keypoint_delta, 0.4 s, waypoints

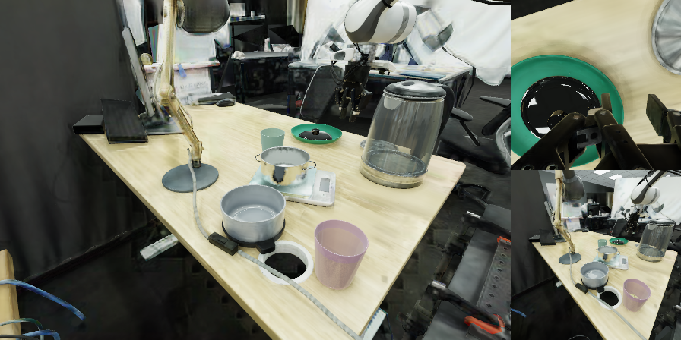R 310 249 819, -4 100 -4, 45 -2 -89, 40. Camera 340, -1 48 88, 100 1 0

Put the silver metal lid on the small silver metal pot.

R610506449475498474496499499
